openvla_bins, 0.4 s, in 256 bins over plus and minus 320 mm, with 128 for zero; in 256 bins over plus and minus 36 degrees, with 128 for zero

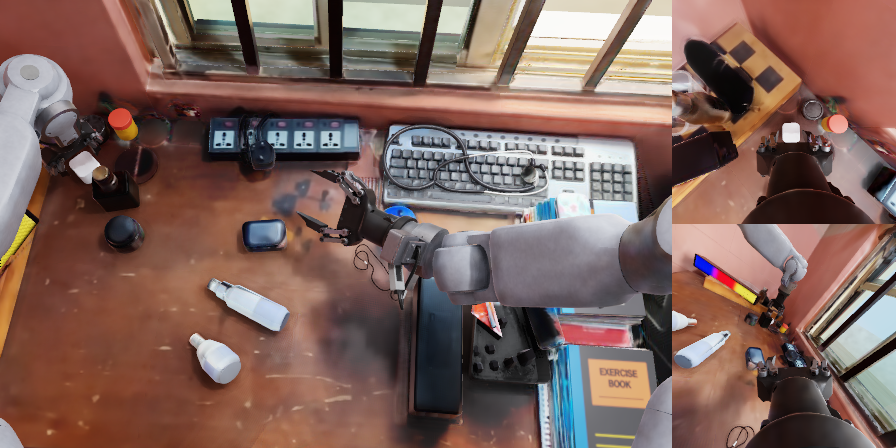R -45 -50 959, -76 -39 52, 31 -92 -23, 70. L -457 -110 1079, -18 21 96, 72 -64 28, 57. Camera 989, 0 -39 -92

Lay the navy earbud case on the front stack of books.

128 128 128 128 128 128 202 129 115 100 151 117 152 198
